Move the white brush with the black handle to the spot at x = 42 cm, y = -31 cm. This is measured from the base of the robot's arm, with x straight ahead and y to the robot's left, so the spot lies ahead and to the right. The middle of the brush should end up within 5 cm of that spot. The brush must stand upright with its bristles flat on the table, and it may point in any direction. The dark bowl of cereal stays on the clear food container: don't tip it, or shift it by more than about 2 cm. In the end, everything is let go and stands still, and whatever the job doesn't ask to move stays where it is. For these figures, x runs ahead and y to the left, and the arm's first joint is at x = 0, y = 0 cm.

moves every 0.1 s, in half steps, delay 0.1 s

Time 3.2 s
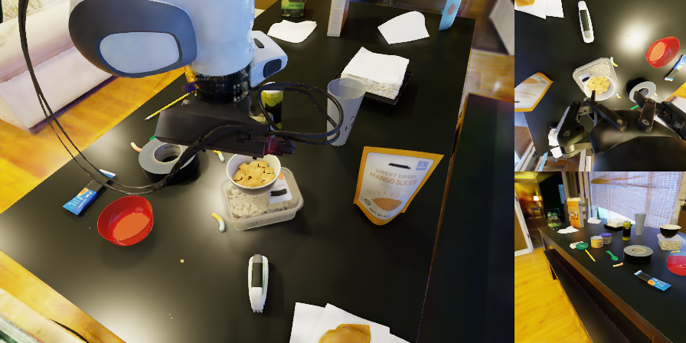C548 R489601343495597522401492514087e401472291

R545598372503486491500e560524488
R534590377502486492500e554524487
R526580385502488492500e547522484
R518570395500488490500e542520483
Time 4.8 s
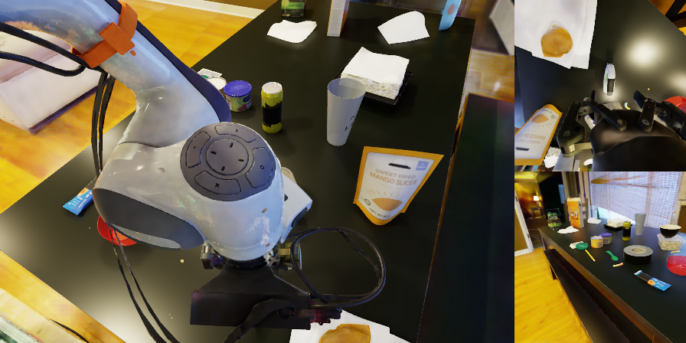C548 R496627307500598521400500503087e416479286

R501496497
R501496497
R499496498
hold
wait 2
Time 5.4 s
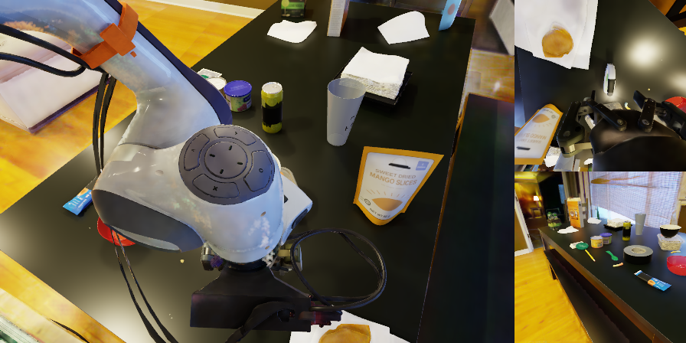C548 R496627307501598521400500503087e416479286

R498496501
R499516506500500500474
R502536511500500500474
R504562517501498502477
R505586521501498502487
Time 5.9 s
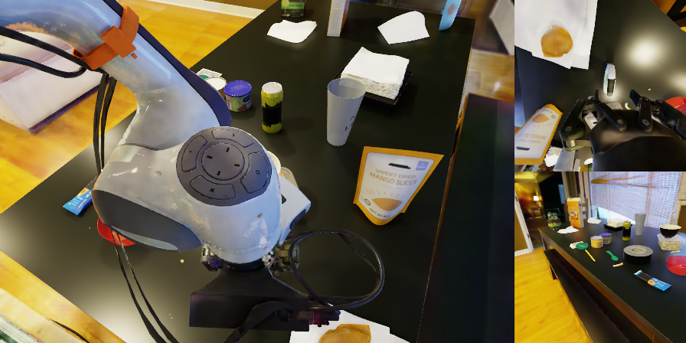C548 R495629308501598521400500503064e418480287

R508588519
R514582517
R519562514
R522546511
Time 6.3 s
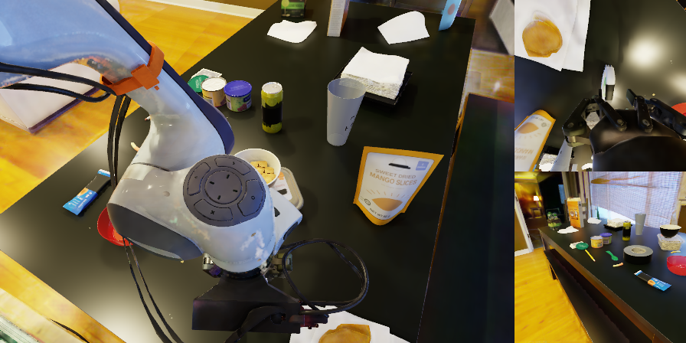C548 R494639309500598521400500502060e423485288

R521530510
R520522508
R517516508500500500460
R516512509500500500460
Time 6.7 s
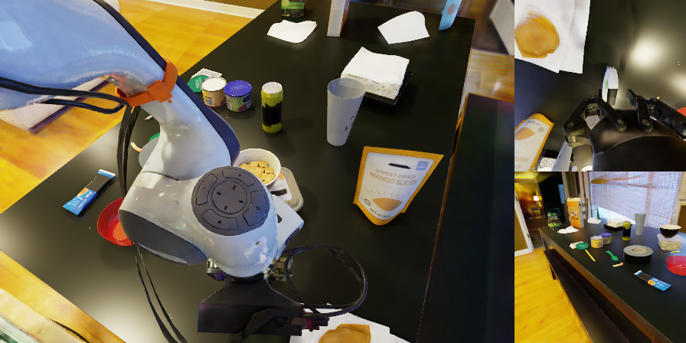C548 R495642310500598521400500502057e426487288

R515512507500500500460
R515512507500500500460
R515512507500500500463
R513512508500500500473
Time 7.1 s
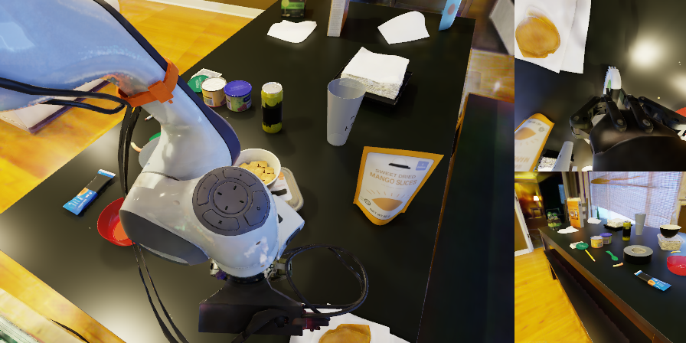C548 R495642310500598521400500502021e426487289

R513512508500500500479
R512512506500500500479
R509512506501500502479
R509512506
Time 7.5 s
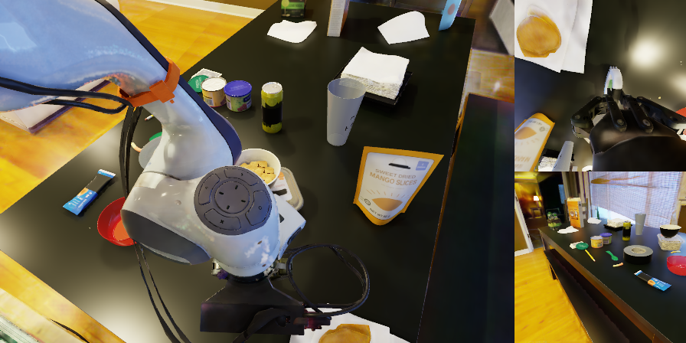C548 R496642310501598521400500502021e426487289

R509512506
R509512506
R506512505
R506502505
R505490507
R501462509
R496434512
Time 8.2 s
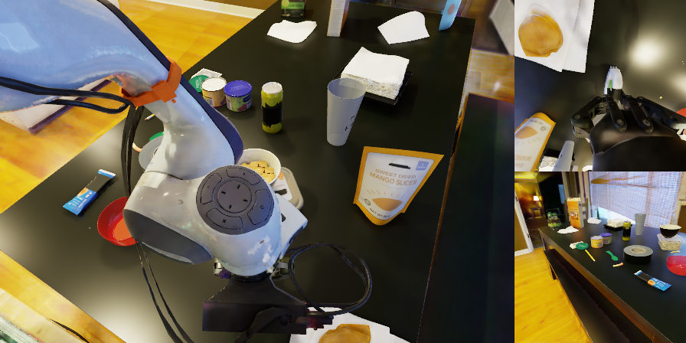C548 R497641310501598521400501502021e426487289

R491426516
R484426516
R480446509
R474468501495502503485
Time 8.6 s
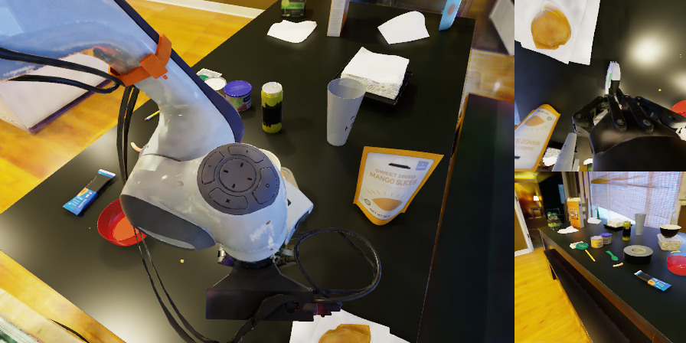C548 R498633313502597523400502502005e423484288

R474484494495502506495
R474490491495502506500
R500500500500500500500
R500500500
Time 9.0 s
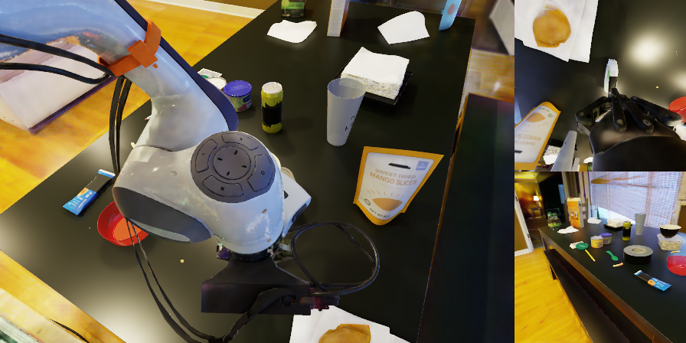C548 R497632314502597523400502502000e421482288

hold
hold
R500500500500500500540
R500500500500500500540
R500500500500500500540
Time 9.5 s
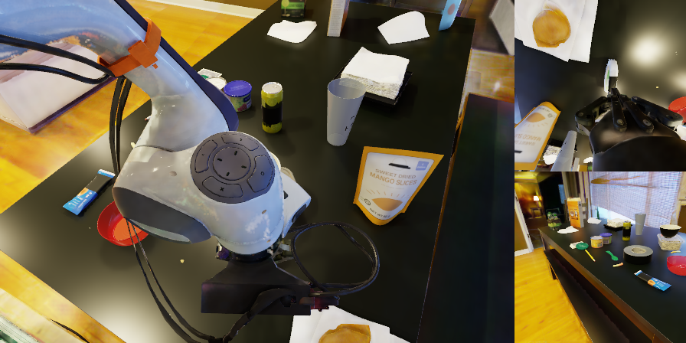C548 R497632314502597523400502502012e421482288

R500500500500500500540
R500500500500500500539
R500500500500500500529
R500500500500500500520
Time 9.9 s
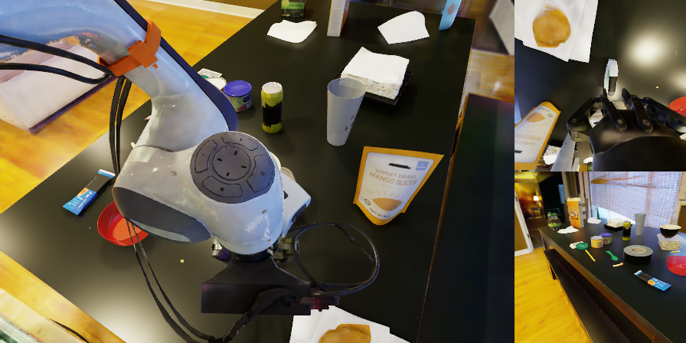C548 R497632314502597523400502502051e421482288

R500500500500500500510
hold
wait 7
R502518499
R503532498498500501500
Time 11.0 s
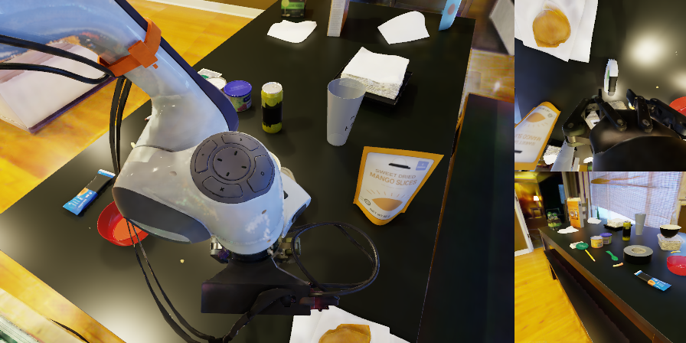C548 R497632314502597523400502502061e421483289

R502542496
R504538499
R507534500498500501500
R509530503
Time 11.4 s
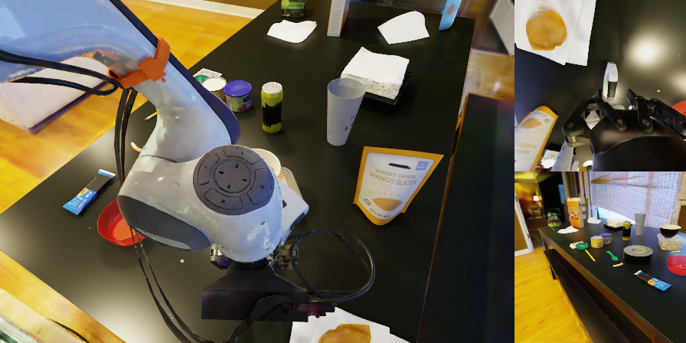C548 R497637312501598522400501502061e424485289

R509526503498500501500
R509524503
R509522503
R508522502
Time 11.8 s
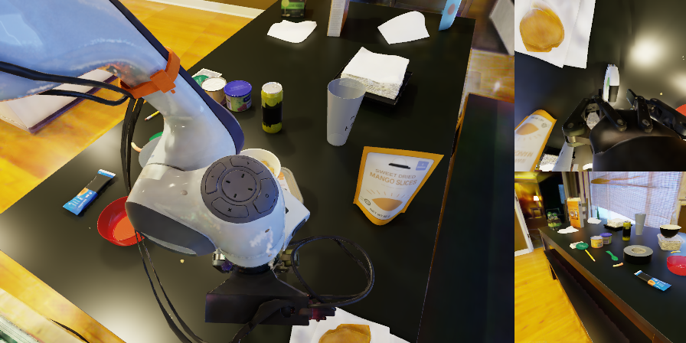C548 R497641312500598521400500502061e426487290

R507522503
R507518503
R508512504
R508506504
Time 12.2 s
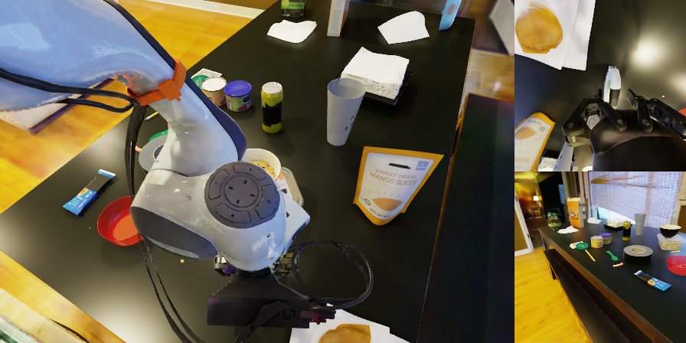C548 R497643312500598521400500502061e428489290

R508502504
R505502504
R505502504
R505502504
R505502504
R505502504
R505502504
R504502502
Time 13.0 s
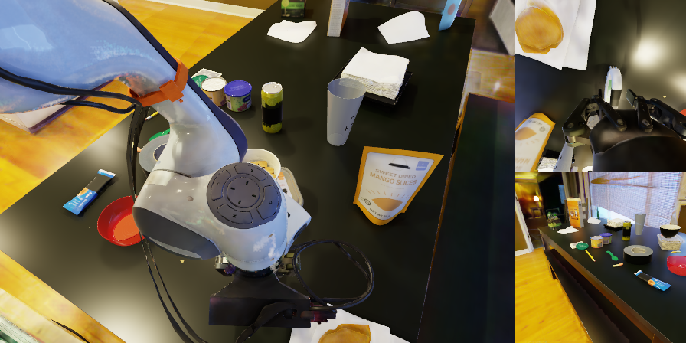C548 R498643312500598521400500502061e428489290

hold
hold
hold
hold
R500500500500500500460
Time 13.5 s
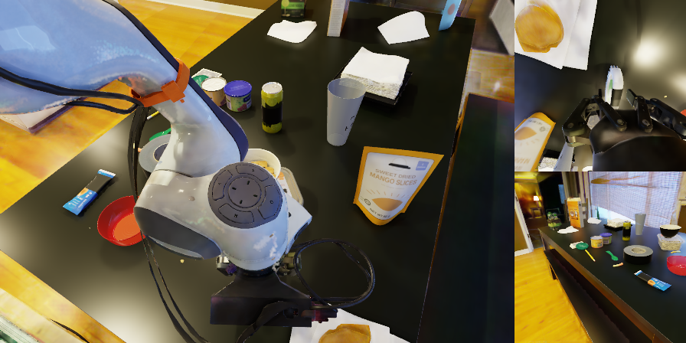C548 R498643313501598521400500502061e428489290

R500500500500500500460
R500500500498500501460
R500500500498500501460
R500502500498500501462
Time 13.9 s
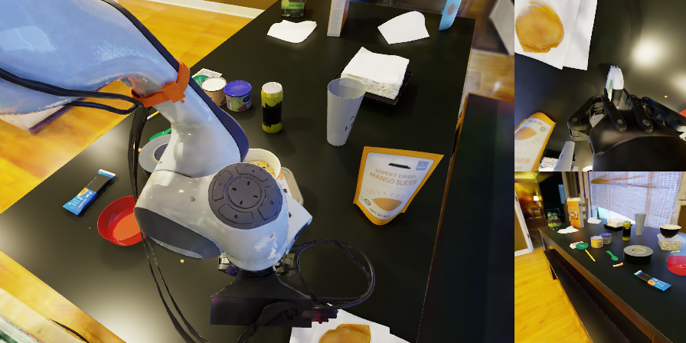C548 R498643313501598521400500502027e428489290

R498502501498500501473
R497502499498500501479
R497502499498500501479
R497502499498500501479
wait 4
R497490499
R497480499
R496460501
R493440500
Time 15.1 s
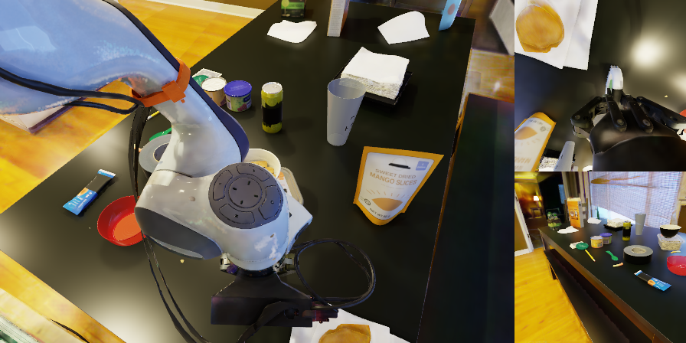C548 R498643313501598521400500502021e428489290

R487426502
R477420501
R472436498
R469454494
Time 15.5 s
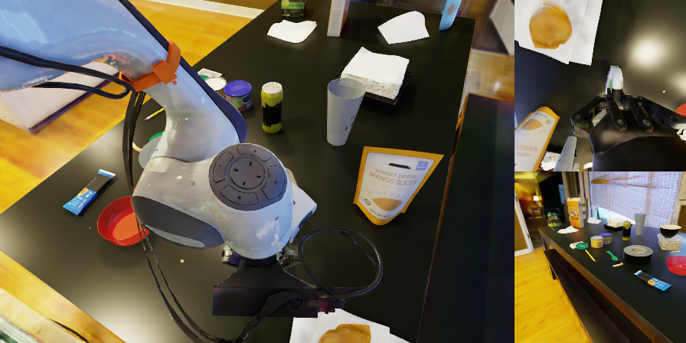C548 R500636314502598521400501502021e424486290

R471470493
R474480491
R481484494
R486486497
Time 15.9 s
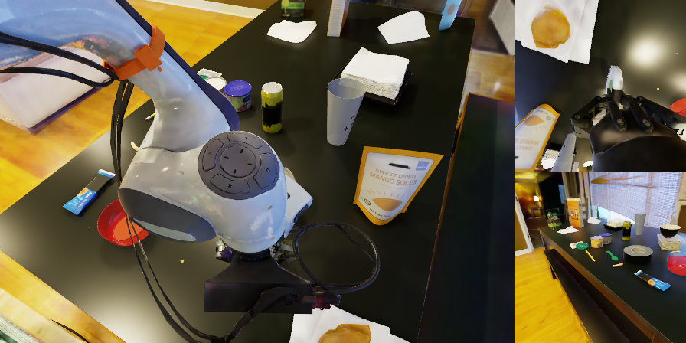C548 R497634313501598521400501502021e422483290

R489486498
R489486498
R491486497
R491486497
R492486498
R492486498
R492488498
R492488498
R492488498
R492488498
R485486506501516502490
R479486512501534502490
R475490520500546500490
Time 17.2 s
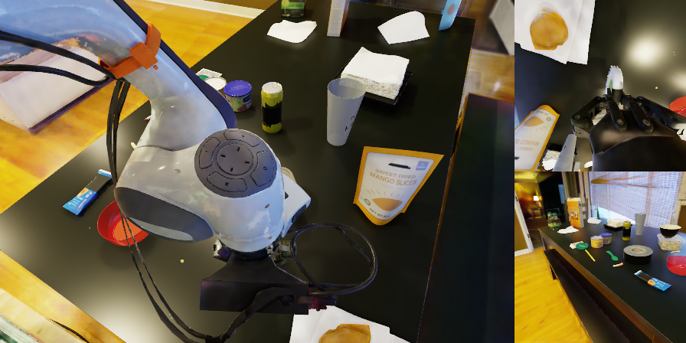C548 R496633314501598521400499508021e420482290

R475492524501554497490
R477496526501556497490
R477500523501558497490
R480502521499558496490
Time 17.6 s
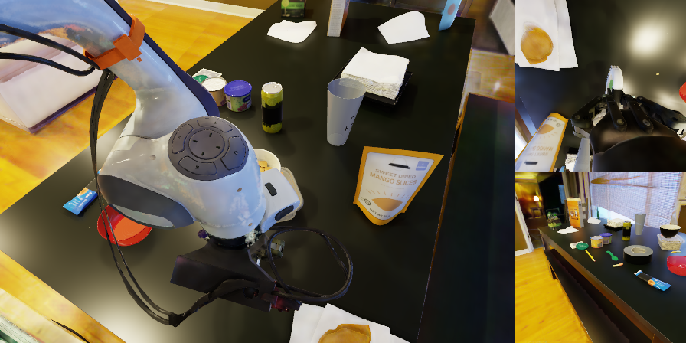C548 R492633318505598520406498534021e418481293

R484504519499560496490
R484506519499560496490
R486508519499560496490
R488510518499558496490
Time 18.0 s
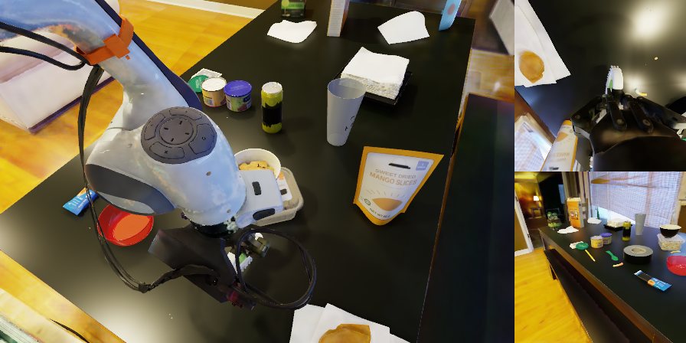C548 R489634322511598517419498559021e416481297

R490514517499558496490
R490520514499558496490
R492526513498560497490
R495532511498560497490
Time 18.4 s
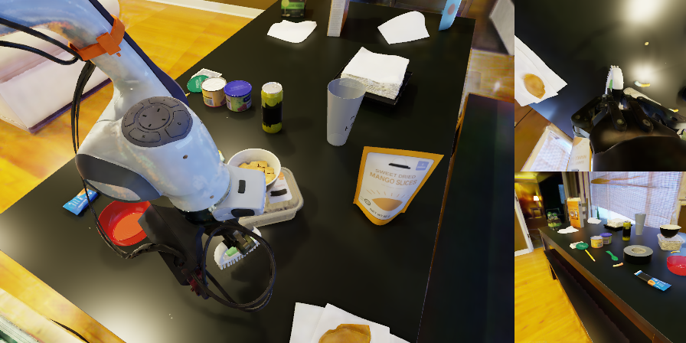C548 R486635326515598514439498580021e414481302

R498534511498560497490
R503528505497542495490
R507528503497526495490
R510526500497514495490
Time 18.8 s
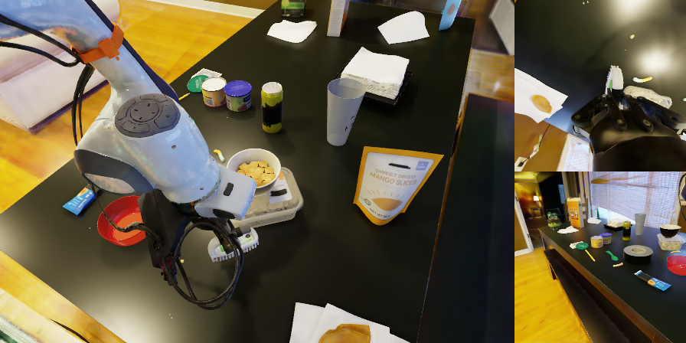C548 R484638328517598510459498591021e413483307

R513526501498508497490
R514526503498506497490
R513528508499504496490
R513524508499504496490
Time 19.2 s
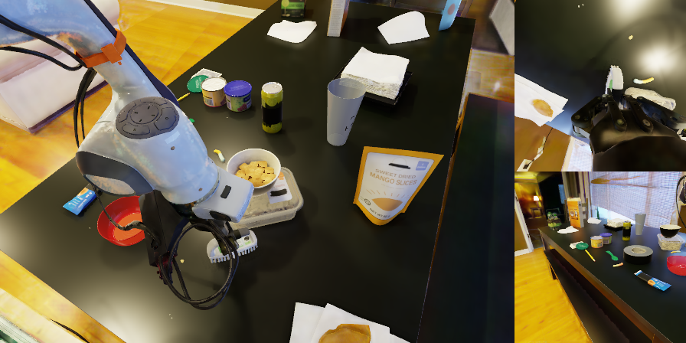C548 R483640328517598509461499592021e414485309

R511524509
R513522505
R516520501
R517516500
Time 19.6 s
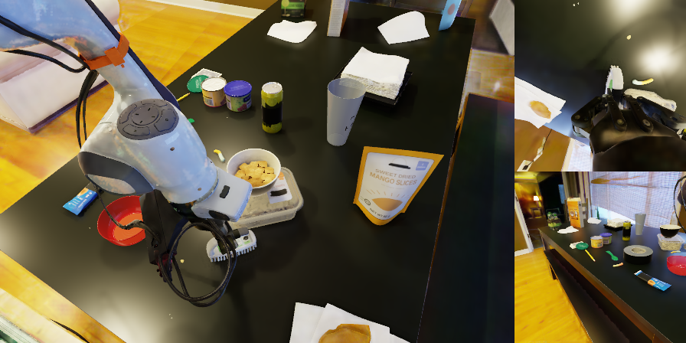C548 R483641329517598508461499592021e414486310

R516514499
R516512499
R516512499
R516512499
R516512499
R516512499
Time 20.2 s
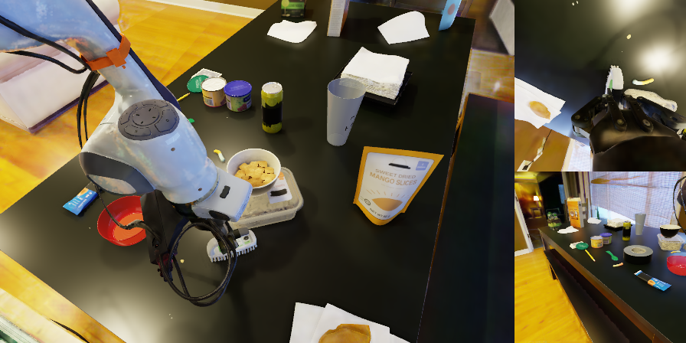C548 R483641329518598508462499592021e415486310

R513512498
R511510498
R506506498
R503502501
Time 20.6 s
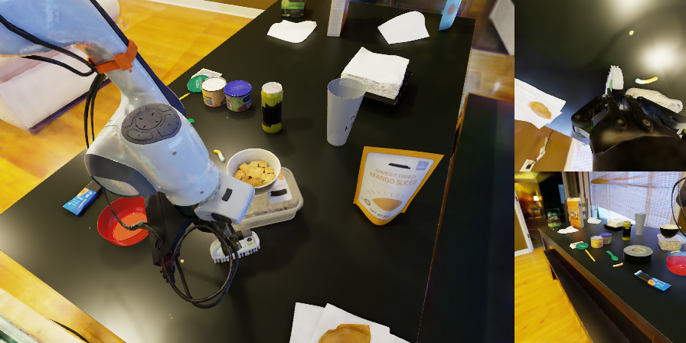C548 R485643329519598508463500593021e417488311

hold
hold
hold
hold
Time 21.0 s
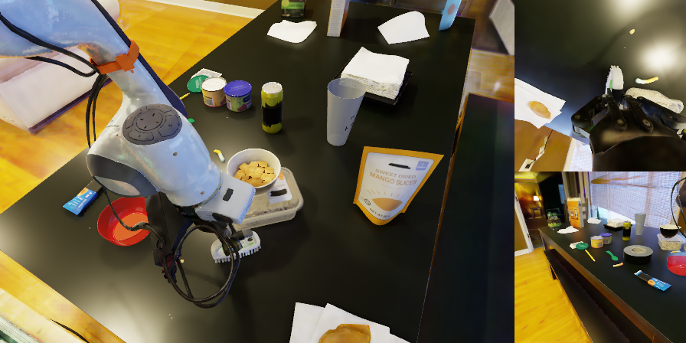C548 R485643329519598508462500592021e417488311

hold
R501500497500500500515
R499500498500500500515
R500500500500500500515
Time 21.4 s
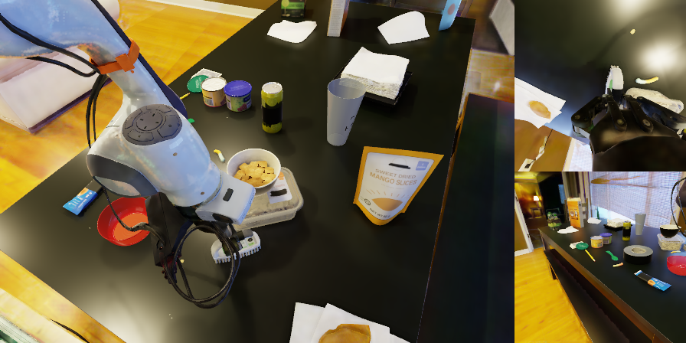C548 R485643329519598508462500592028e417488311

R500500500500500500508
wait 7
R495476493
R492450488
R483412485
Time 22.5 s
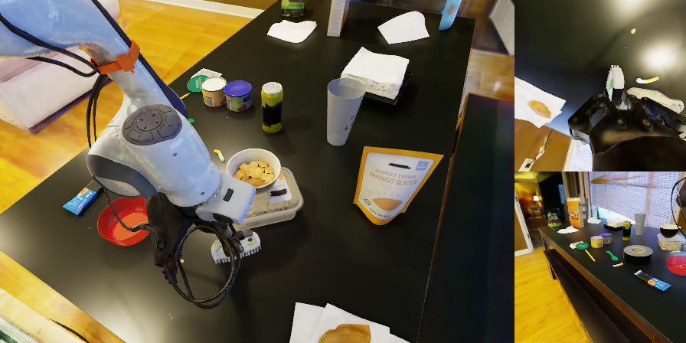C548 R486642328520598508462501593036e415486310

R468378488
R452370494502500503540
R440376498505502507540
R438418499506502508540
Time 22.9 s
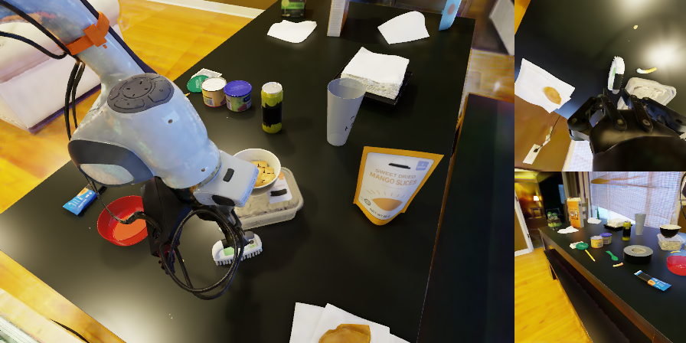C548 R488626327523597506460504592048e405479308

R444454497504504509539
R453482496504504509529
R464496493501504509520
R471500496500502507510
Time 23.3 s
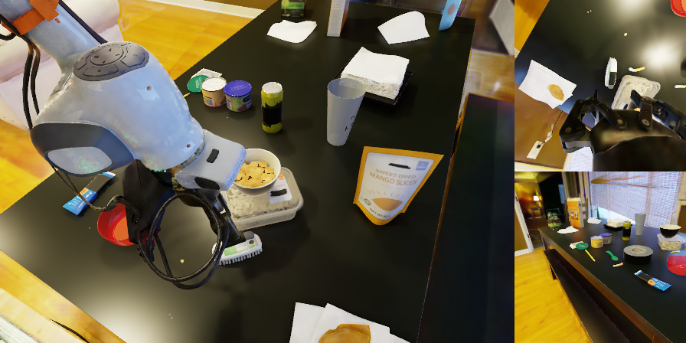C548 R484621327522597508461501592086e398474303

R474498498500502507500
R476498500500502507500
R477496501500502507500
R477496501502502506500
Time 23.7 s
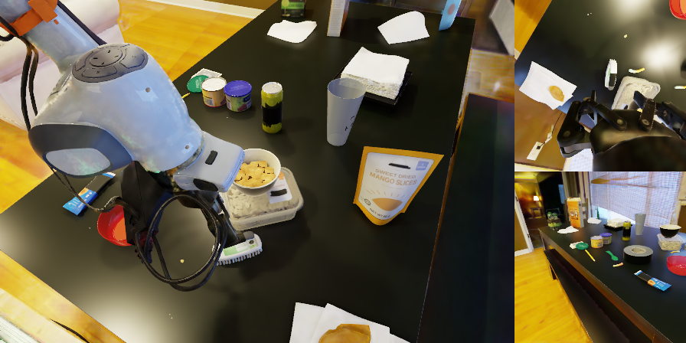C548 R484621326522597508461501592087e398474303

R477496501502502506500
R478496500502502506500
R478496500502502506500
R478496500502502506500
R478496500502502506500
R478496500502502506500
R478496500
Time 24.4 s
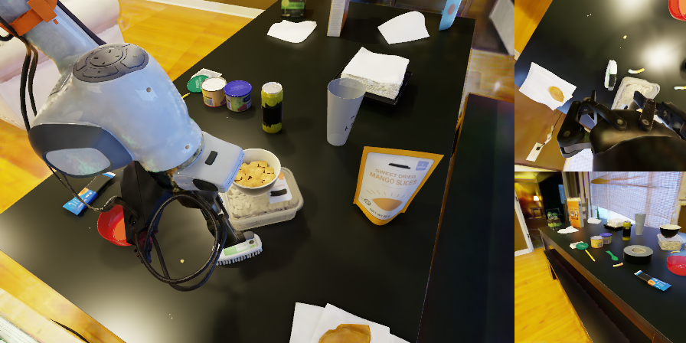C548 R483621326521598508461501592087e398474302

R484494501
R489496502
R494496502
R496498501
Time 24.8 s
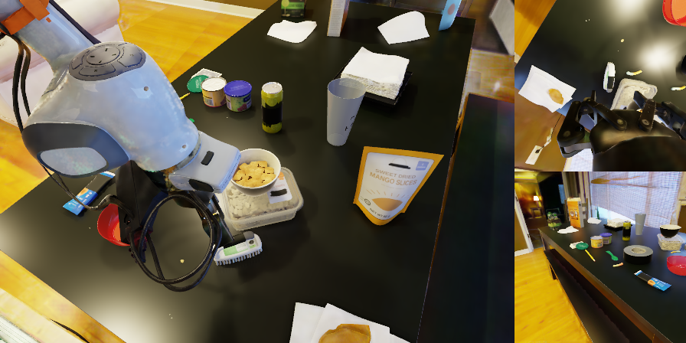C548 R481621326519598508462500592087e397473301

hold
hold
hold
hold
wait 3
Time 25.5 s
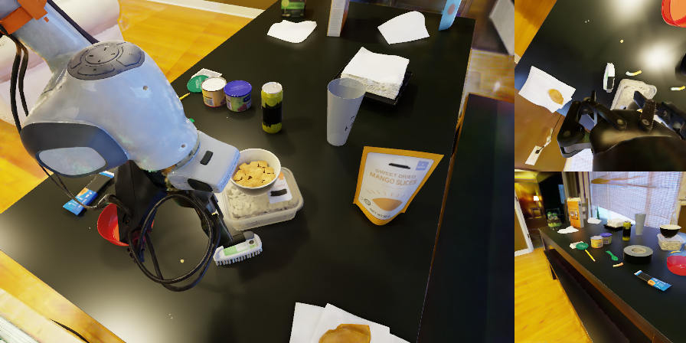C548 R481620326519598508462500592087e397473301

hold
hold
hold
hold
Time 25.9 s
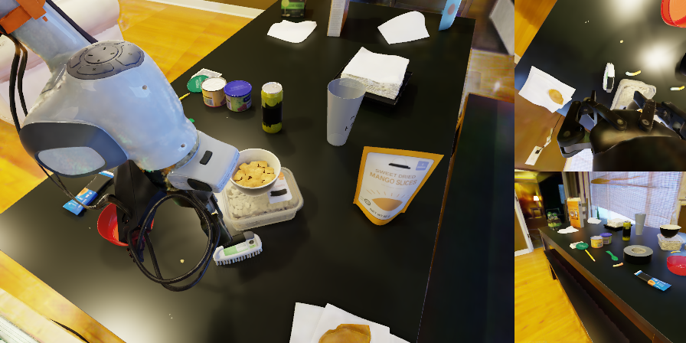C548 R481620326519598508462500592087e397473301

hold
